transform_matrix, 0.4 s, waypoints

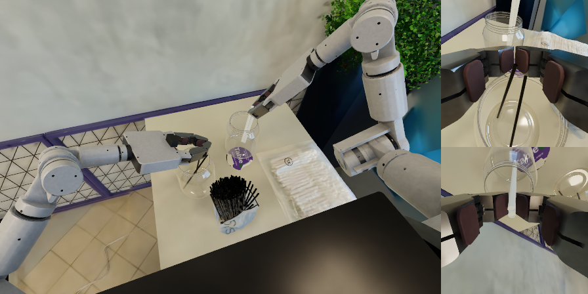R 586 -328 256, 36 36 -86, -69 72 1, 18. L 527 -127 203, 22 -86 -47, -96 -28 6, 14. Base. Head -19 55. Camera 57 -21 820, 57 -19 -80, -31 -95 0
right matrix: -0.621 -0.694 0.364 0.586 -0.592 0.720 0.362 -0.328 -0.513 0.009 -0.858 0.256; gripper: 0.018
left matrix: 0.182 -0.959 0.215 0.527 -0.436 -0.275 -0.857 -0.127 0.881 0.062 -0.468 0.203; gripper: 0.014
base: 0.000 0.000 0.000
head: -0.327 0.964

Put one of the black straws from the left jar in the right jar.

right matrix: -0.621 -0.694 0.364 0.586 -0.592 0.720 0.362 -0.327 -0.513 0.009 -0.858 0.256
left matrix: 0.164 -0.969 0.185 0.527 -0.465 -0.241 -0.852 -0.128 0.870 0.054 -0.491 0.203; gripper: 0.018
head: -0.326 0.962
